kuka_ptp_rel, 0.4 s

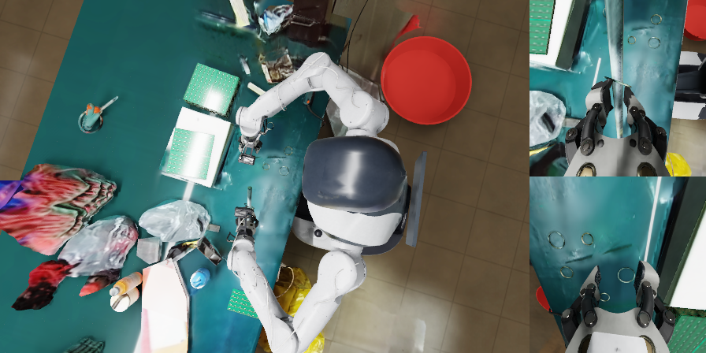R joints -41 -45 26 -94 -39 -41 60, 372 -137 96, -1 38 -93, 100 -8 -5, 63. L joints 25 -26 4 -104 47 -33 -4, 327 135 162, 6 -74 -67, -100 -8 0, 17. Camera 263 71 1505, 2 -7 -100, -99 -17 0

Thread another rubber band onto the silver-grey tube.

R: PTP_REL {A1 -0.06, A2 -1.58, A3 -2.05, A4 4.63, A5 -5.77, A6 -0.53, A7 0.37}
R: GRIP(63.0)
L: GRIP(0.0)
